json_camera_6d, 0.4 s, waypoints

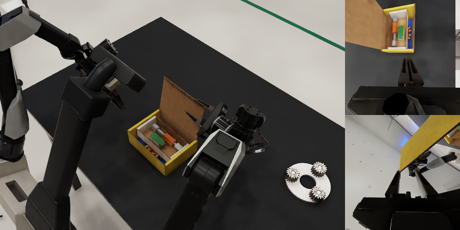R 65 -23 1010, -68 -54 49, -59 80 5, 41. L -167 -30 1101, 57 76 32, -70 65 -30, 0. Camera 964, 0 -65 -76
{"right": {"position": [0.065, -0.023, 1.010], "rotation": [0.424, 0.256, 0.868, -0.593, 0.804, 0.053], "gripper": 0.041}, "left": {"position": [-0.167, -0.030, 1.101], "rotation": [0.430, 0.055, -0.901, -0.704, 0.645, -0.297], "gripper": 0.000}}

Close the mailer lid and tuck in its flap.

{"right": {"position": [0.033, 0.004, 0.997], "rotation": [0.519, -0.021, 0.854, -0.454, 0.840, 0.297], "gripper": 0.039}, "left": {"position": [-0.167, -0.030, 1.102], "rotation": [0.431, 0.055, -0.901, -0.705, 0.643, -0.298], "gripper": 0.000}}
